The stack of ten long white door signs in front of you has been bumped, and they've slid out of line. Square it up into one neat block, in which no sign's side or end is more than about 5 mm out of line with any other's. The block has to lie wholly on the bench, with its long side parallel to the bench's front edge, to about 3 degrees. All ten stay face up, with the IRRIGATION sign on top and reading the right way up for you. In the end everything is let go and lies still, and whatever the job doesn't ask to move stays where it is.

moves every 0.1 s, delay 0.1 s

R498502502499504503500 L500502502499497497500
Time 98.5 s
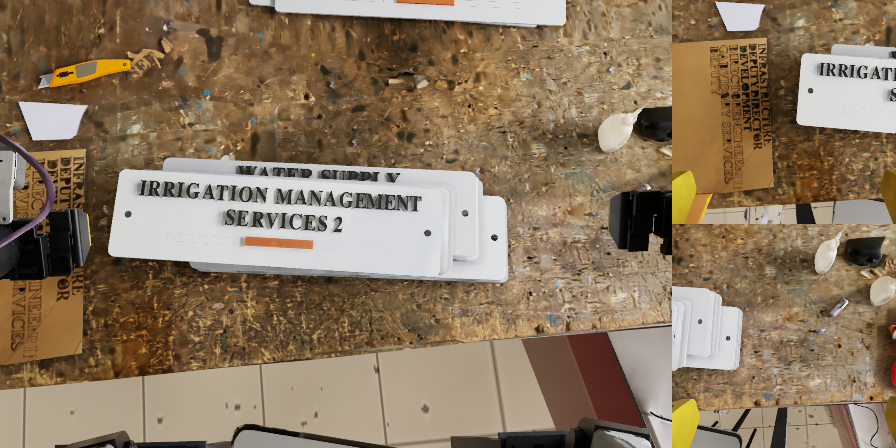C575 R591692307496589546600502505094 L416691300498588547600500504094

R496504503497507506500 L499504504498494494500
R493508506494513510500 L499508507495489490500
R490511508492516514500 L500510509494485486500
R488511508492519516500 L500510509493482484500
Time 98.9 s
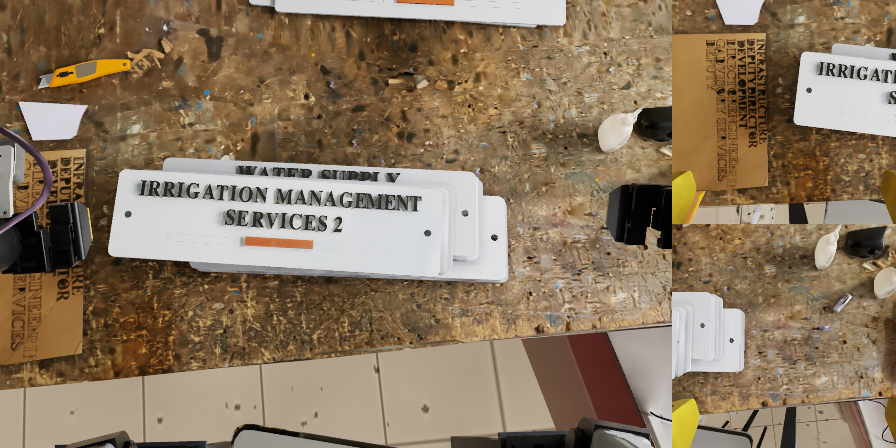C575 R590694308495590544600506498094 L416693302499590544599496509094

R487509507492521517500 L500510508493480483500
R486508506492522517500 L500509507493479483500
R485508506491522517500 L501509507492479483500
R485508507490523517500 L501510507492479483500
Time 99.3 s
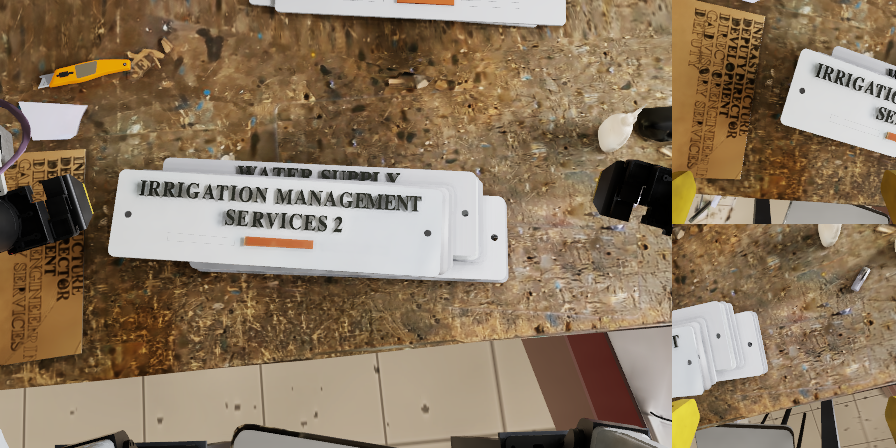C575 R588699311491592537595519477094 L415698305505593537595484528094

R485508507490523516500 L501510507491479483500
R485509506489523516500 L501512506491478484500
R485509506489523515500 L501511507490478484500
R485509506489523515500 L501512506489478485500
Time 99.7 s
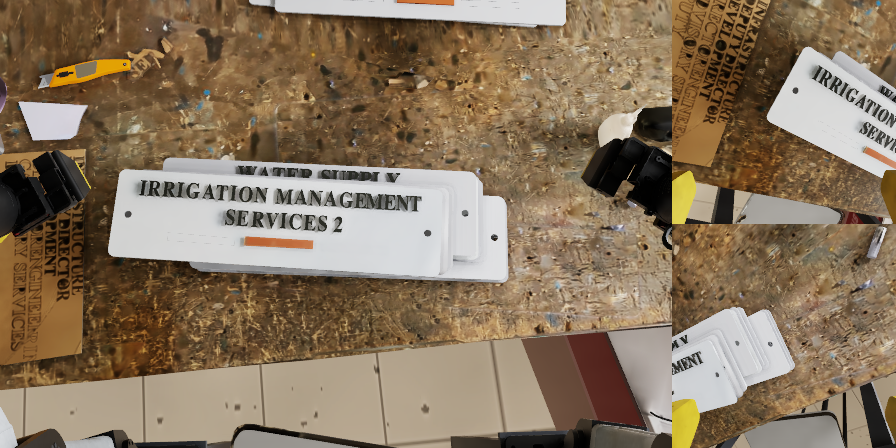C575 R585703314485594530585528455094 L414702309511595530584475548094

R485509506488523514500 L501512507489478485500
R485510506488524514500 L501513506488478485500
R485511506487524513500 L501513505488478485500
R485512506487524513500 L501514505487477486500
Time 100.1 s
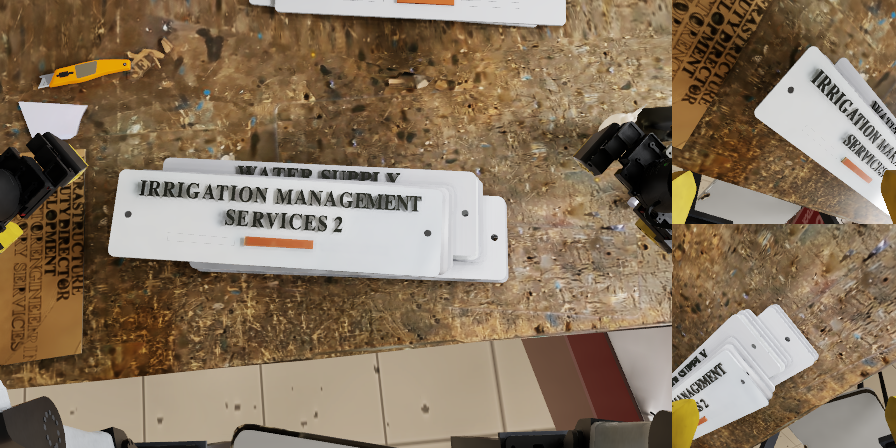C575 R582708316480595523569531434094 L414707312517596523570472566094

R485513506487523513500 L501515505487477487500
R485514507486523512500 L501515505487477487500
R485515507486523511500 L500516505487477488500
R485517508485524511500 L500517505487477488500
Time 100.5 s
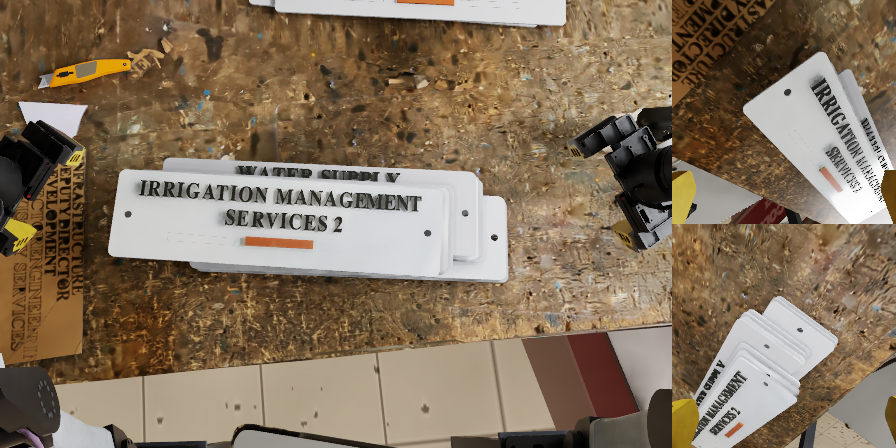C575 R579713318474595516549527417094 L413712316523596516551474582094

R486517508486524510500 L500518505486478488500
R486520508485524510500 L500521506485478488500
R485523507484523510500 L500522506484478489500
R485530506483523509500 L501527505482478489500
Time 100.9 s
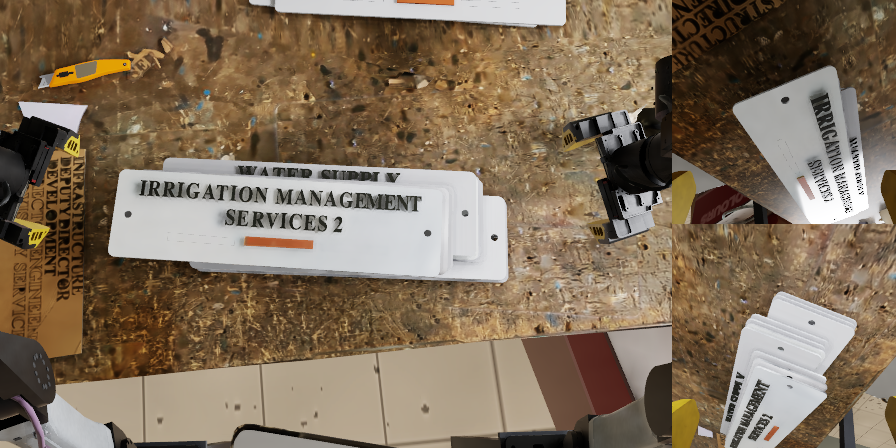C575 R576718322469595511526519405094 L413719319529595510532481593094

R485534505482523509500 L501529504481478489500
R487538503485519507500 L501533502484481491500
R489537502488514505500 L501533500488485493500
R492533501491510504500 L501531498491488495500
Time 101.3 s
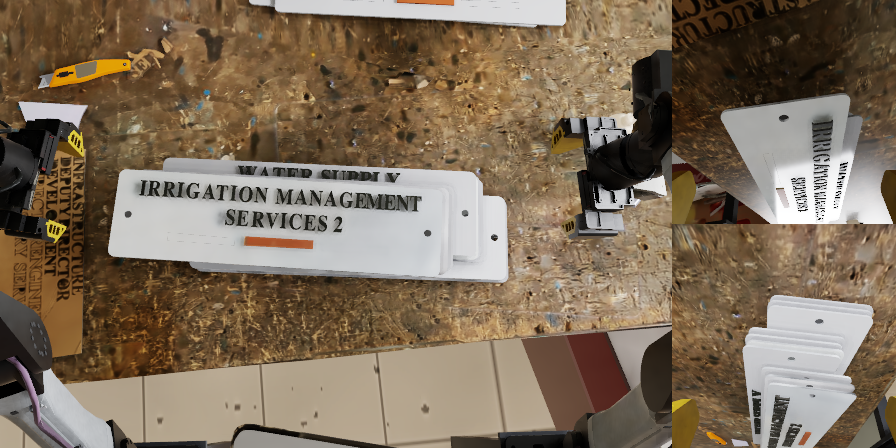C575 R573729324465593504506507400094 L412729322535594502514493599094

R493527502493508503500 L501528498492491495500
R494521501495506503500 L500523498493492496500
R494518499496504502500 L501520497494494496500
R495515498496502502500 L501517495495496496500
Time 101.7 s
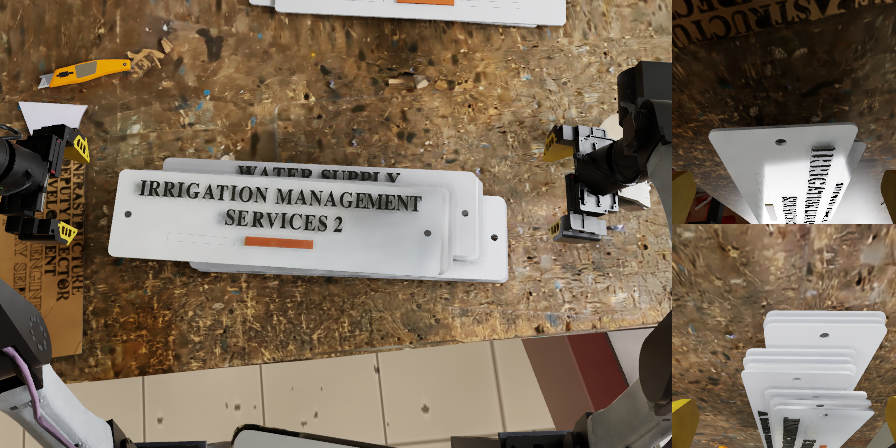C575 R572737325463593503498502400094 L412736323536593500507497600094

R495514497496501502500 L502516494495497496500
R495514496496501502500 L502515494495497496500
R495514495496501502500 L502515493495497496500
R495514495496501502500 L502515493495498496500
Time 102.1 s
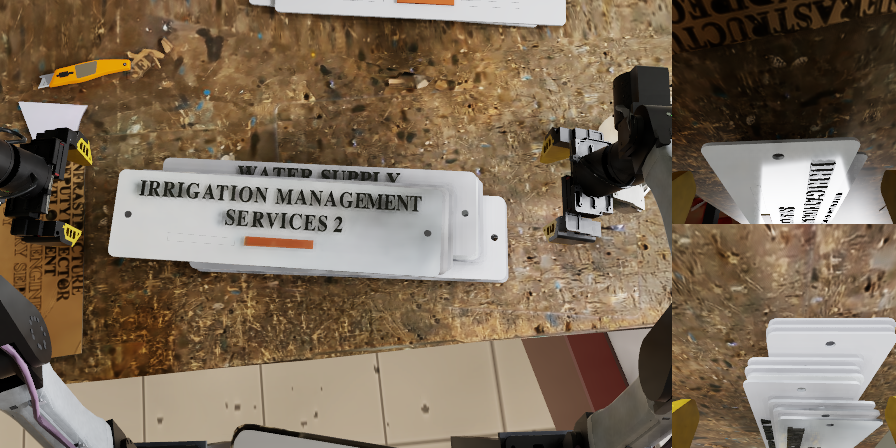C575 R572740326463593504497503400094 L412740323537593501506497600094

R496513496496500501500 L502514493495498497500
R496510495496500501500 L501511493495498497500
R496507495496500501500 L502508493495498497500
R496506493495500501500 L502507492495498496500
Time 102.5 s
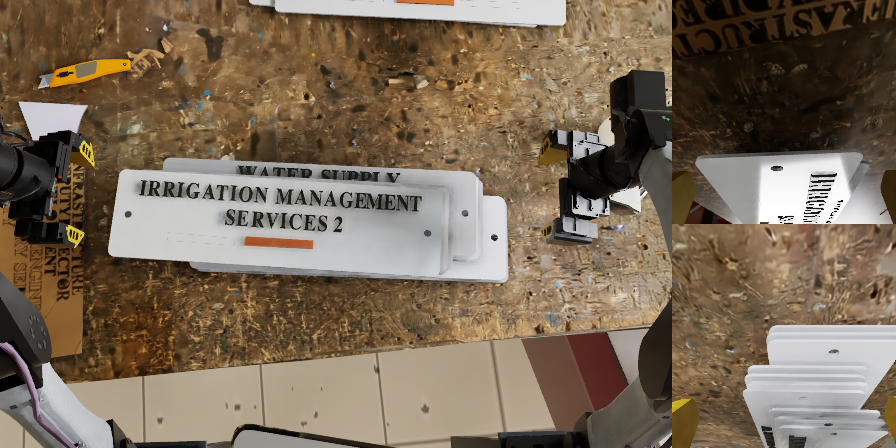C575 R572743326463593504497503400094 L412742324536593502506496600094

R496505493495500501500 L502506491494498496500
R496505493495500501500 L502506490494498496500
R496505493495500501500 L502506491494498496500
R496504493495500501500 L503505491494498497500
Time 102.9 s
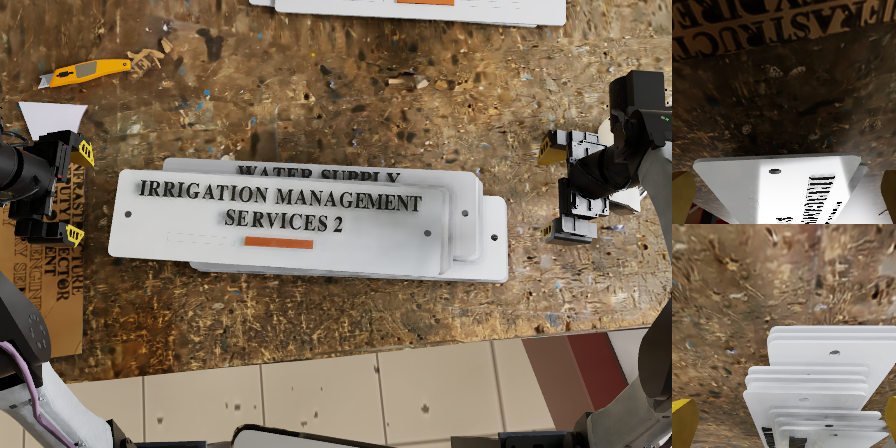C575 R572743326463593504497503400094 L412743324537593501505496600094

R497503493496500501500 L503503492495499497500
R498501494497500501500 L503500494497499498500
R499500496 L502499497
hold
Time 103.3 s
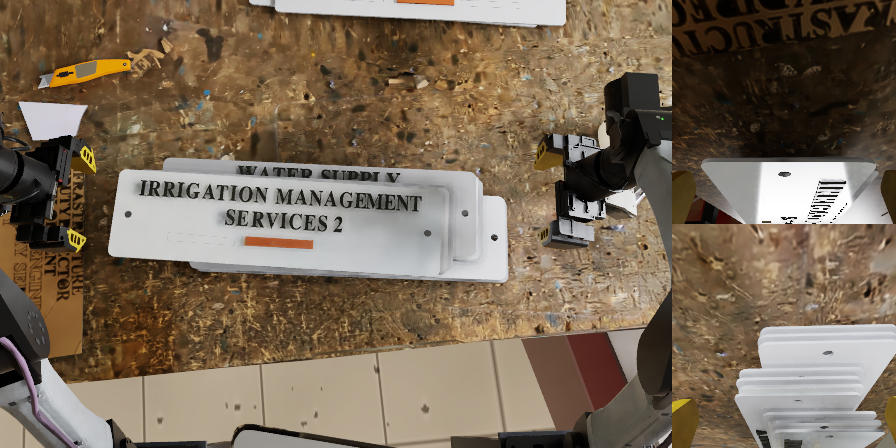C575 R571744325462592501497500400094 L412744322539592498504501600094

hold
hold
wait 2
R499513495 L500513502
R498525491 L500524504
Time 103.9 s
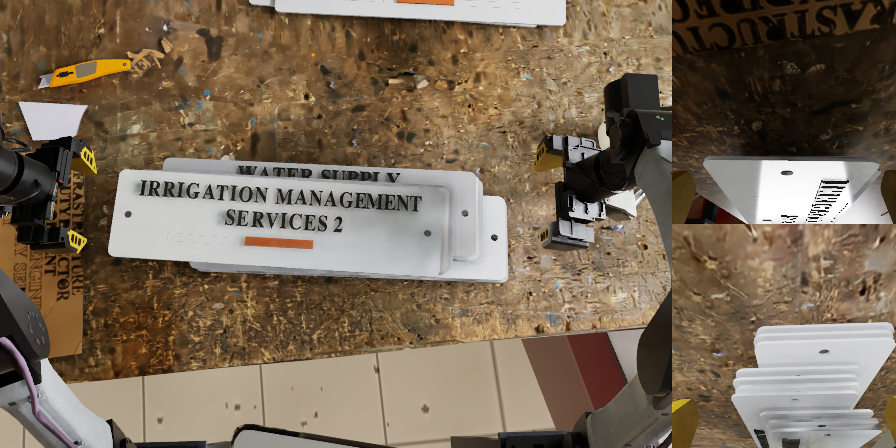C575 R571745324461592500497498400094 L413744321540592497503501600094

R498525491 L500526505
R498520500505500500500 L499527509
R499514507508500500500 L499524510503500502500
R499514508507500500500 L499523510504501502500
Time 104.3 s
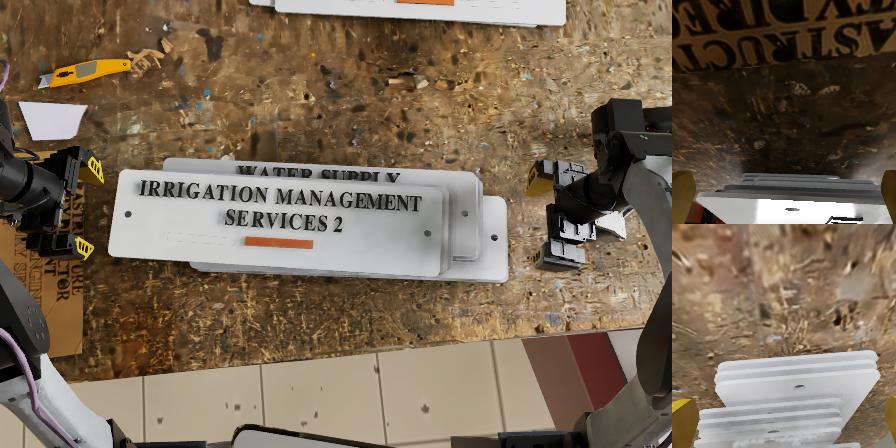C575 R570754318461592495497493400094 L413752320541591495503504600094

R499511508507500499500 L499520509503501502500
R499508508506500499500 L499517509503501501500
R499508507505500500500 L500514508503501501500
R500505507505501500500 L500511507503501501500
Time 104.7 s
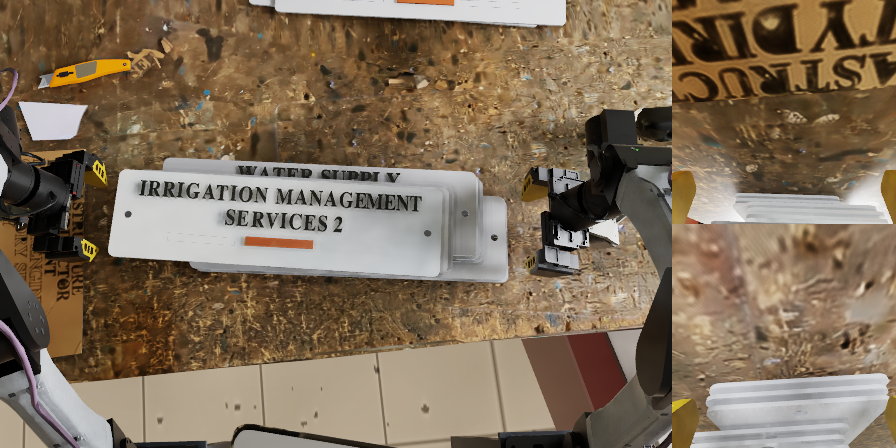C575 R569759318461592497497495400094 L413757321540591496503503600094

R501506507504501500500 L501510506
R501507506504500499500 L501510506
R501507507503500499500 L501512505
R501508506 L501512505
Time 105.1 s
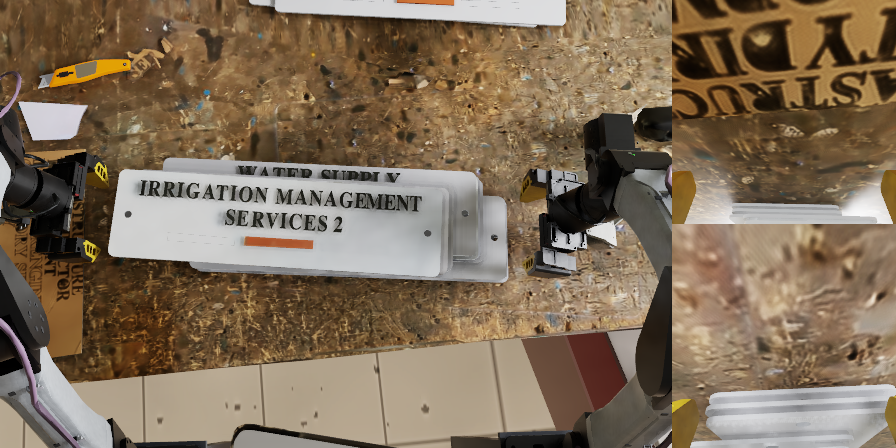C575 R569760318461592499497497400094 L413760322540592497503502600094

R501506505 L501509505
R501504505 L501506505
R501502504 L501503505
R501502504 L501503505
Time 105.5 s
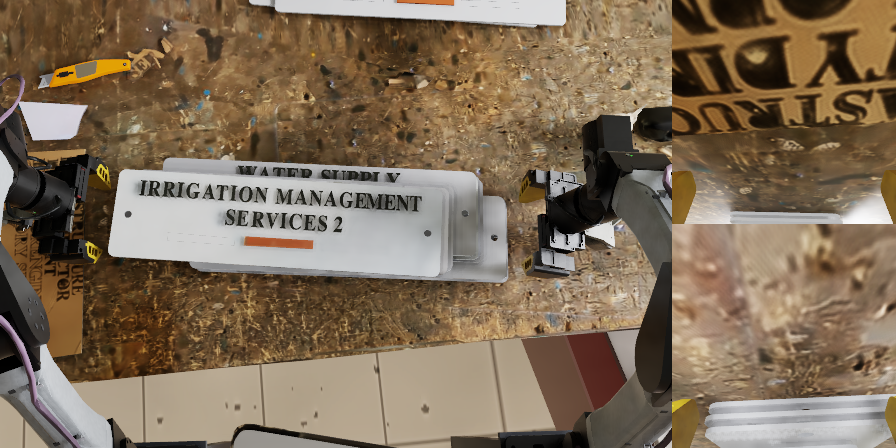C575 R569762318461592499496497400094 L413761322540592497503502600094

R501502504 L501503504
R501501504 L501503504
R501501504 L501502504
R501501502 L501501502
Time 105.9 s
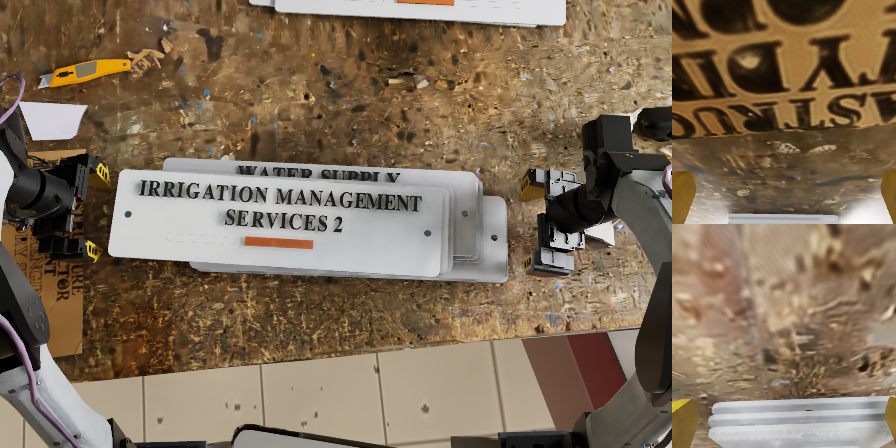C575 R569762319461592500496498400094 L412762322540592498503501600094

R501501502
hold
hold
hold
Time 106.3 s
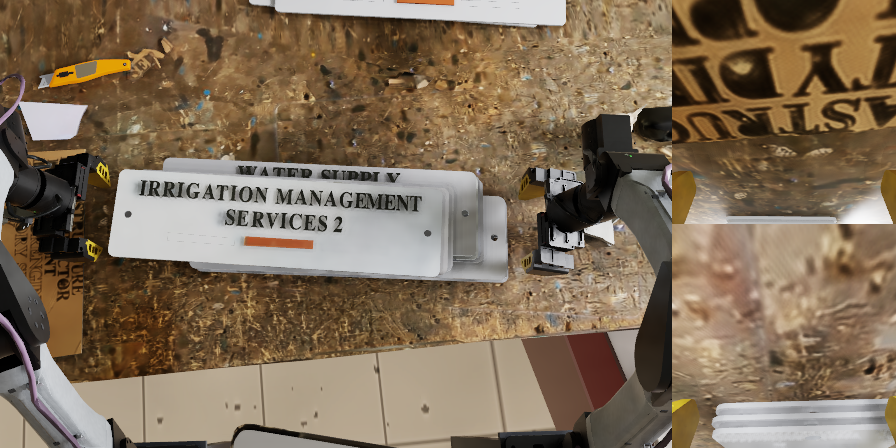C575 R569762319462592500496499400094 L412762323539592499503501600094

hold
hold
R497501500500500501460 L504501500500500500460
R494502500500500501460 L507502500500500500460
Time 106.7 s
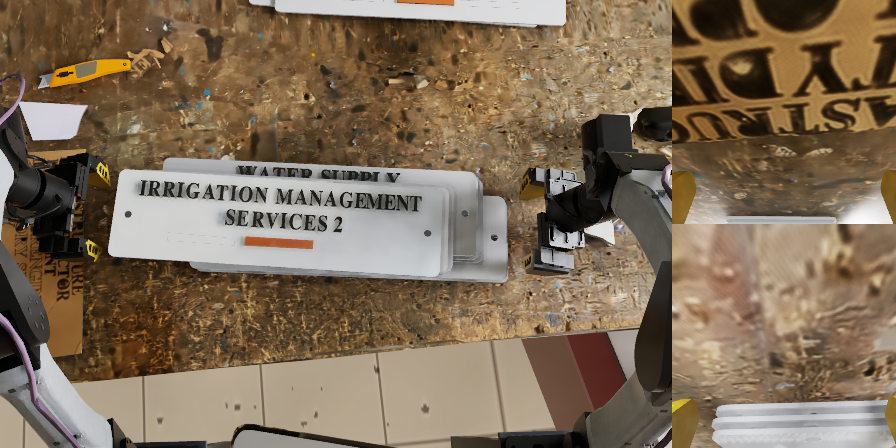C575 R569762319462592500496499400085 L412762323539592499503501600085

R493502500500500501460 L508503500500500500460
R492502499500500501460 L508501501500500500460
R491501499500501501460 L507499502500500501460
R493501500500501500474 L505498502500499501474
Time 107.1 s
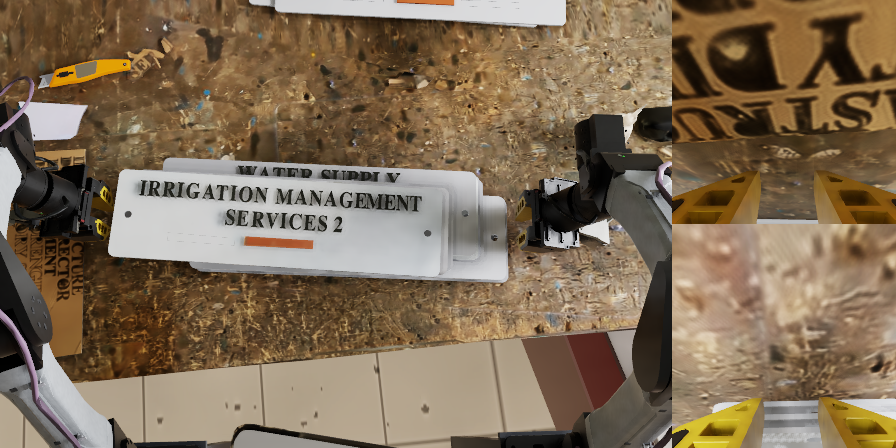C575 R568763319462592500497499400019 L414763322540592497503501600018

R494500500500501501491 L503498501500499501491
R495499501 L501498500
R497499500 L500497500
R498499500 L500497500
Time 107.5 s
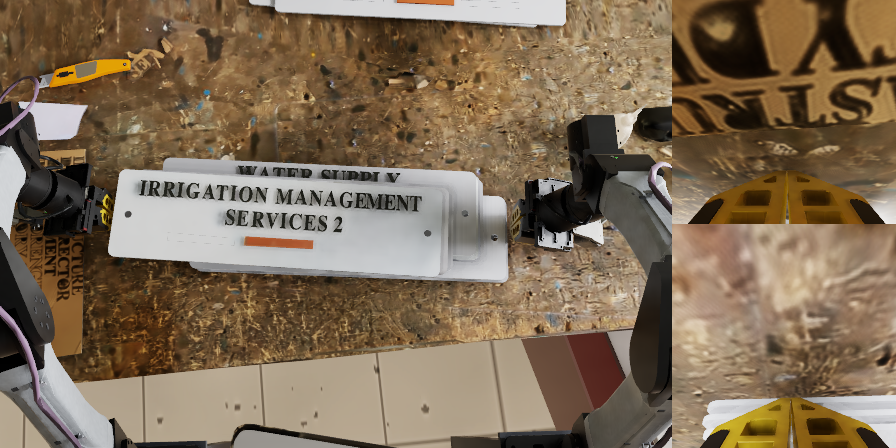C575 R566763319462592500496499400000 L415764323540592497503502600000

L500497500
L500497500
L500497501
L500496501
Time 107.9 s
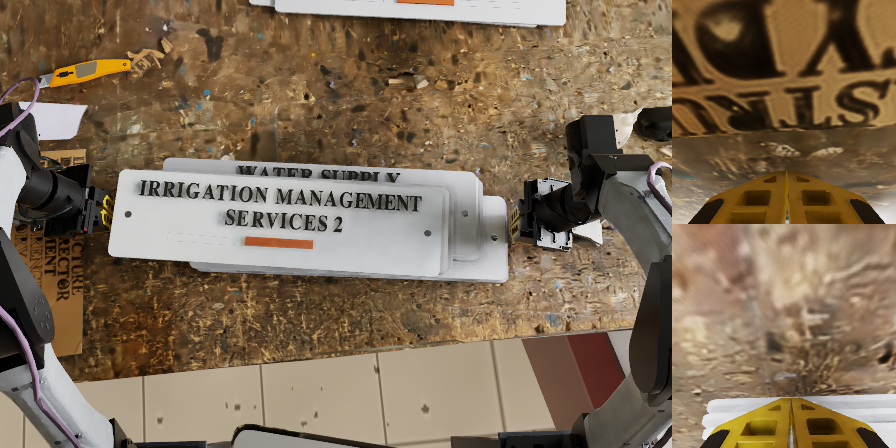C575 R566763320462592500496499400000 L416764322540592497502502600000

L499496501
L499496501
L499497501
L499497501
L499497501
hold
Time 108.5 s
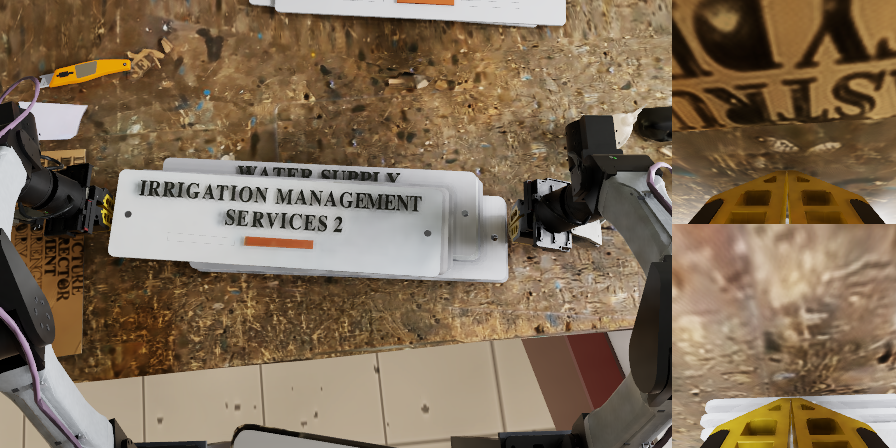C575 R565763319461592500496499400000 L416763323540592498502502600000

hold
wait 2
R503508497499500498500 L498509498499501501500
R505517494497500496500 L497519497498501502500
R504518494497500496500 L509519496
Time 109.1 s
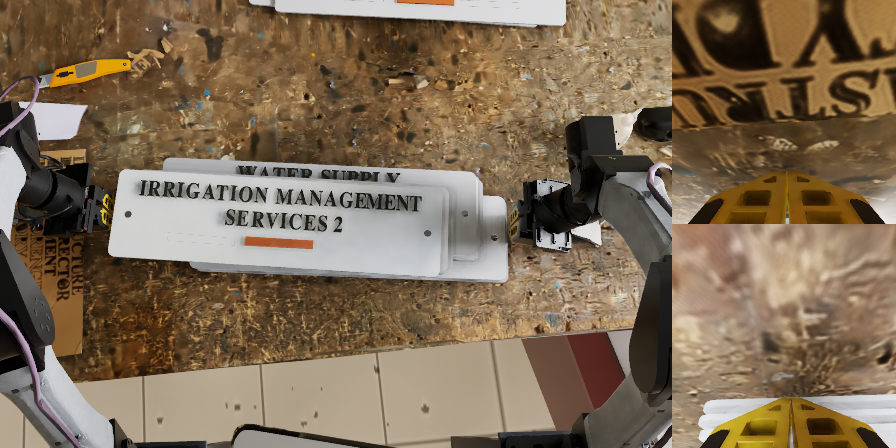C575 R565764319461592500496498400000 L415763323539592498503501600000

R503516497498500496500 L521518495497501500500
R502514498498500497500 L532515496497501498500
R502515497498499497500 L543516495497501497500
R502515496498499497500 L549516494497501497500
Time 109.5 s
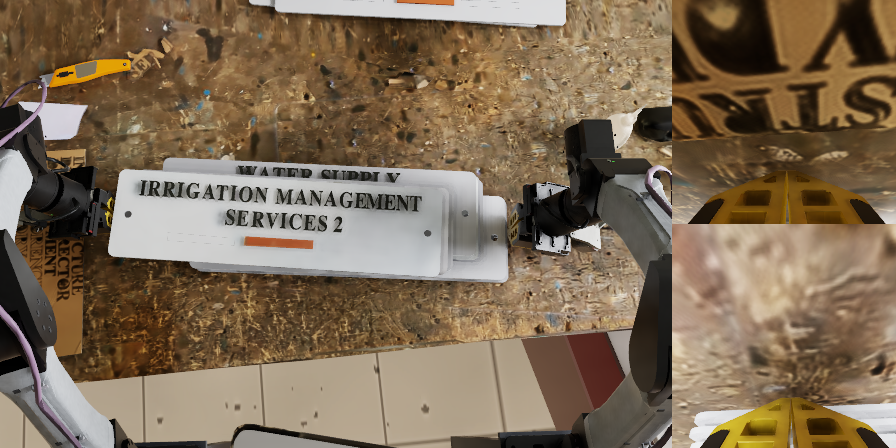C575 R565765318461592499496498400000 L418765322537593498503501600000

R502515496498499497500 L546518494496501496500
R502515496498499497500 L541519494496499495500
R503515495497499496500 L541518492495499494500
R503515495497499496500 L543517491494500493500
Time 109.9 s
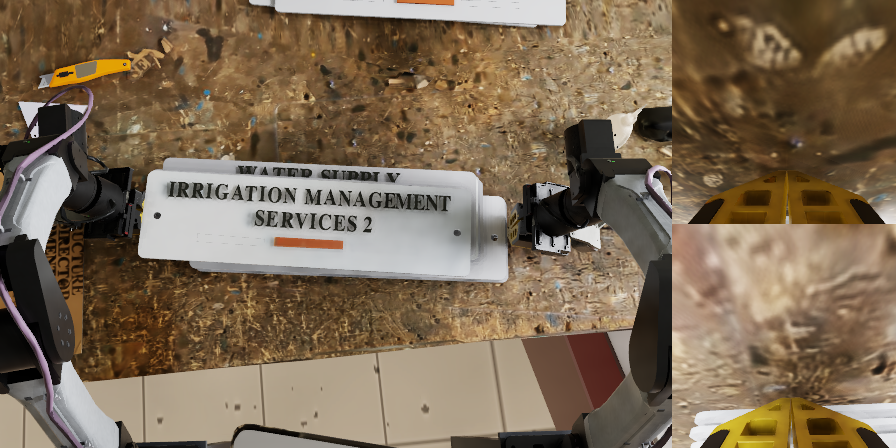C575 R565765318461592500496498400000 L429765322537593499505500600000

R503515495497499496500 L553517490493500492500
R503516495497499496500 L558518489494501492500
R503516495497499496500 L555516488494501492500
R503516495497499496500 L565518487493501490500
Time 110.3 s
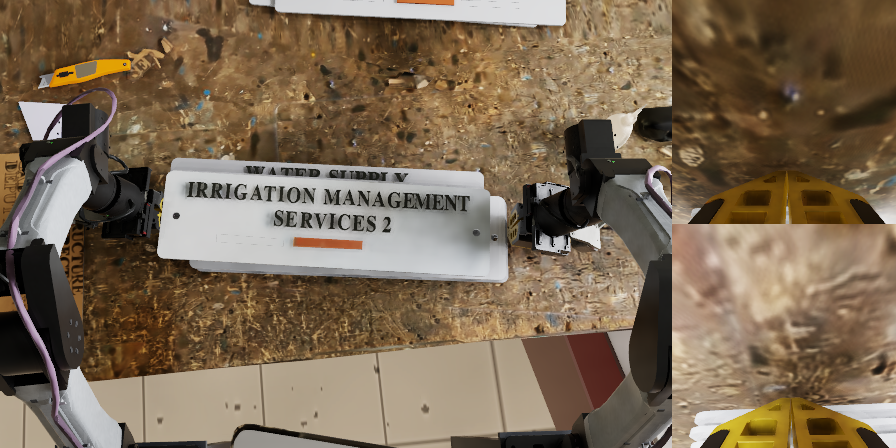C575 R565765318461592500496498400000 L435765322537593499504499600000

R503517495497499496500 L566516487494502490500
R503517495497499496500 L556517487493503489500
R500516495497499498500 L544516485492502487500
R496515494497497499500 L539515484491502485500
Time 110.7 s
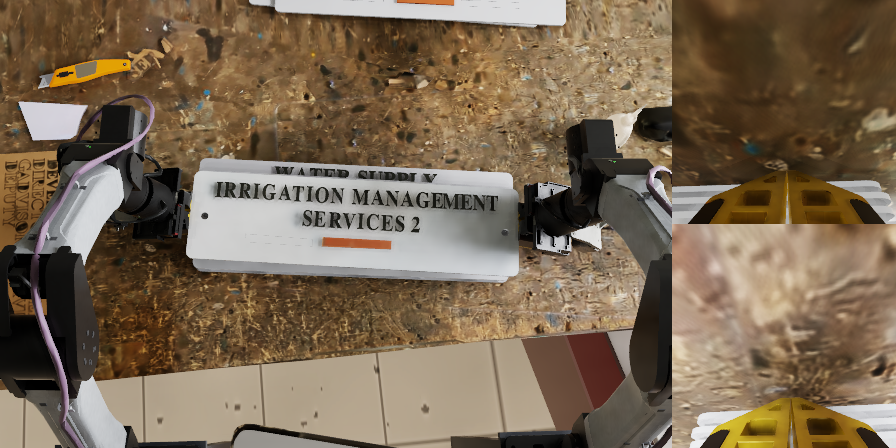C575 R566765318461592500495498400000 L446765322537593500505498600000

R494514494498497500500 L543513483492504483500
R494514494498497499500 L542512483492504483500
R493513494498497500500 L545510483491504482500
R493512494497497500500 L547508482491505481500
R491511494498496501500 L549506482491505480500
R490510494498496502500 L551504481491506478500
R489509494498496502500 L553502481491506477500
R489508494498496502500 L554501481491506477500
R489508494498496502500 L553500481491506477500
R489507495498496502500 L553500481491506477500
R489507495498496502500 L553500481490506477500
R490507496498496502500 L553499481491506477500
R490506496498496502500 L552499481491506477500
R490506496498496502500 L552498481491506477500
R500500500500500500500 L500500500500500500500
hold
L502500499
L503500499
L503500499
L503500499
L503500499
L503500499
L503500499
L503500499
L503500499
L503500499
L502500499
L502500499
L502500499
L502500499
L502500499
L502500499
L502500499
L502500500
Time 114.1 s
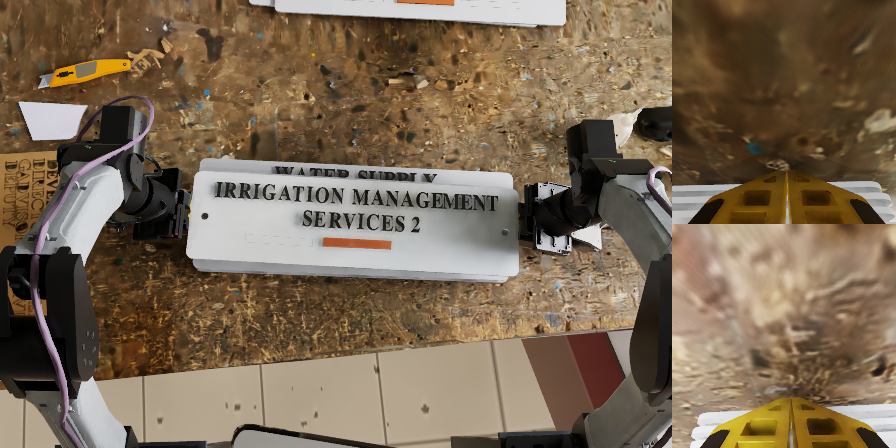C575 R566765318461592500495498400000 L446765322536593500504498600000

hold
L502500500
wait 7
R511497500 L489497501
R523494499 L475494501
R529476499 L469475501
R531458500 L466458501
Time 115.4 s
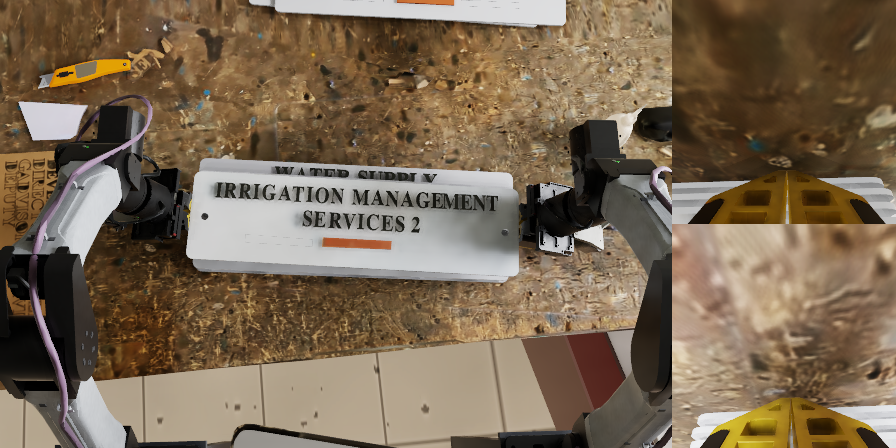C575 R568764318461592499495497400000 L445764322539592499506498600000

R518438501503496499500 L468443502500499504500
R506426498506493499500 L475433499500500506500
R489437489508489499500 L481444496499501508500
R475454481509486499500 L484462493497502509500
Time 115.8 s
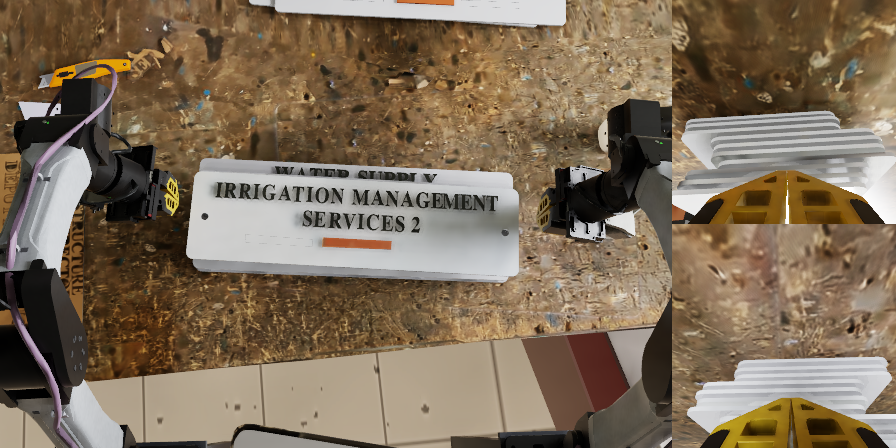C575 R573749320461592503497502400000 L442747325542591502506495600000

R473473480506487500500 L484482491496501509500
R471485481507487499500 L483495493495501510500
R471492484509488499500 L483500498497502511500
R471494487511488499500 L483502502499502512500
